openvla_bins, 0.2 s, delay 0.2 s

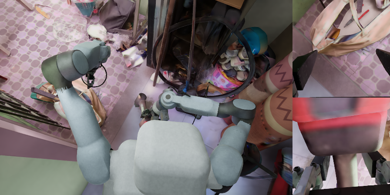R -11 131 1235, -47 39 79, -88 -8 -48, 48. L -362 -92 1149, -42 48 77, -24 -88 42, 86. Camera 1427, 1 -35 -94

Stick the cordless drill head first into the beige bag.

136 122 124 111 131 145 9 148 130 122 127 137 124 224
